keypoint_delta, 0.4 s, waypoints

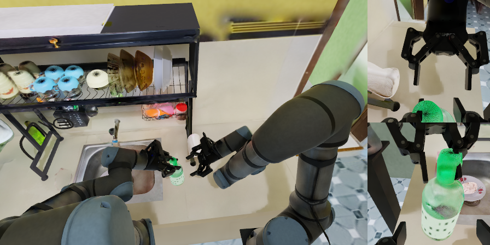R 2 817 464, -80 57 -17, -20 1 98, 87. L -52 776 456, 75 61 25, 32 0 -95, 40. Camera 1261, -2 74 67, 100 3 0

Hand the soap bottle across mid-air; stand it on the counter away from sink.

R438543488501501496500501505 L500500500488500537513500463
